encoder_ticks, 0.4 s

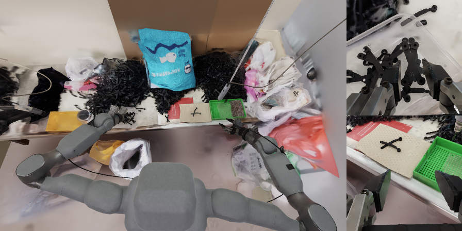R joints 23 -11 -74 110 69 -12 -27, 457 -335 154, 64 50 -59, 61 -79 0, 59. L joints -23 -14 75 -109 -94 38 -14, 506 298 61, 47 -19 -86, -38 -93 0, 27. Camera 34 -12 1203, 40 0 -92, 4 -100 2
2305,1920,1208,3302,2829,1913,1735,59,1783,1888,2897,807,973,2479,1893,27

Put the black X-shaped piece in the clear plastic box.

2305,1920,1208,3302,2829,1913,1735,60,1804,1878,2910,821,989,2452,1899,42
